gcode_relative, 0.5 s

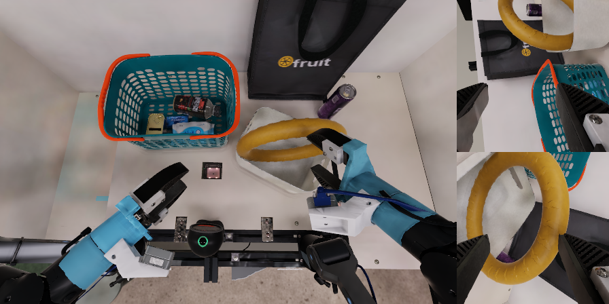R 218 -201 299, 68 30 -67, 57 35 74, 76. L 163 69 316, 71 -63 -31, -22 23 -95, 75. Camera 110 -25 692, 27 1 -96, 1 -100 0

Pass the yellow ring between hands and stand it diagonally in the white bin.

T1 G91 G1 X-0.1 Y0.5 Z-0.7 A0.0 B-0.1 C0.1 S76.3
T2 G91 G1 X0.0 Y0.0 Z0.0 A0.0 B0.0 C0.0 S75.4
